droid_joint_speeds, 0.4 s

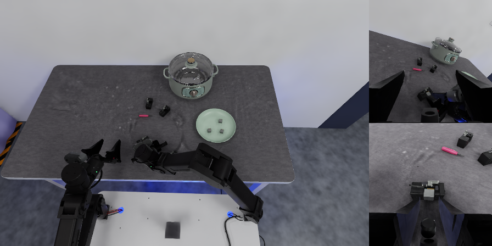R joints 66 127 74 12 29 22, 297 150 27, 72 40 -57, 49 -87 2, 31. L joints -1 7 15 -16 17 -21, 221 252 206, 94 -30 -13, -23 -89 39, 88. Camera -122 -44 926, 52 1 -86, 1 -100 -1

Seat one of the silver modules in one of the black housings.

[0.00, -0.04, -0.09, 0.05, 0.00, -0.01, 0.98, 0.00, 0.00, 0.00, 0.00, 0.00, 0.00, 0.00]
